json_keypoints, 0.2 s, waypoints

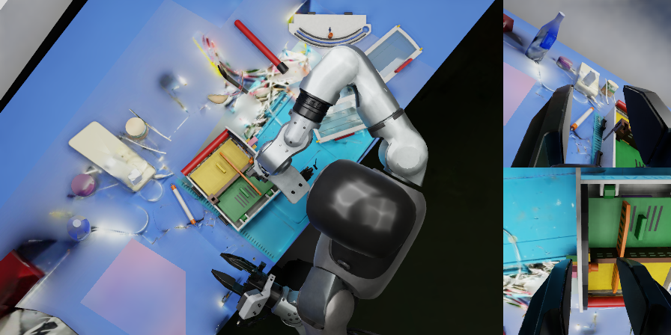R 208 -22 132, 6 0 -100, 24 97 1, 31. L 179 191 138, 100 5 6, 1 -87 49, 37. Camera 130 154 1206, 10 -15 -98, -84 -55 0
{"right": {"points": [201.3, -22.1, 252.0, 202.2, -47.3, 132.0, 214.4, 2.4, 132.5]}, "left": {"points": [58.9, 185.4, 131.4, 178.9, 166.2, 152.1, 178.1, 215.8, 124.2]}}

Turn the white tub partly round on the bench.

{"right": {"points": [200.5, -24.8, 249.2, 198.6, -50.2, 129.1, 211.3, -0.2, 129.4]}, "left": {"points": [58.8, 185.3, 131.6, 179.0, 165.8, 152.2, 178.1, 216.1, 123.9]}}
